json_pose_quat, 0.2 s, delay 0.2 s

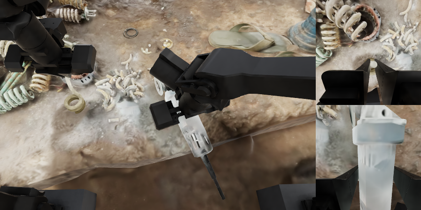R 251 -16 43, 24 6 -97, 32 -95 2, 54. L 326 285 123, 15 -3 -99, -5 -100 2, 6. Camera 5 61 539, 48 -1 -88, -2 -100 0
{"right": {"position": [0.251, -0.016, 0.043], "rotation": [0.011, -0.979, -0.162, -0.125], "gripper": 0.054}, "left": {"position": [0.326, 0.285, 0.123], "rotation": [0.011, 0.997, -0.025, 0.075], "gripper": 0.006}}

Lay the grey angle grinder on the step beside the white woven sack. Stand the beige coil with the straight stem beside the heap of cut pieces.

{"right": {"position": [0.251, -0.017, 0.030], "rotation": [0.014, -0.979, -0.163, -0.124], "gripper": 0.014}, "left": {"position": [0.330, 0.284, 0.101], "rotation": [0.011, 0.997, -0.022, 0.074], "gripper": 0.000}}
